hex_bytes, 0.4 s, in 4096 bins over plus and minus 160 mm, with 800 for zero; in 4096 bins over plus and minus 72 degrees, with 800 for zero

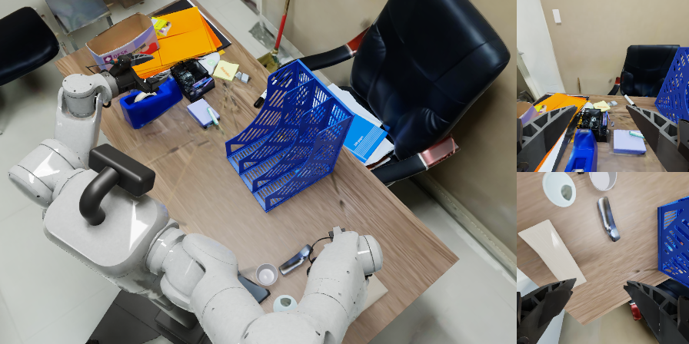R 217 1038 289, 11 96 27, -21 -24 95, 79. L -302 964 858, 70 27 66, 69 1 -73, 79. Camera 1198, 0 89 46, 100 0 0

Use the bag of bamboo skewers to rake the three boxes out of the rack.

9C446A7AC7AA6F258B000800800800800800800000
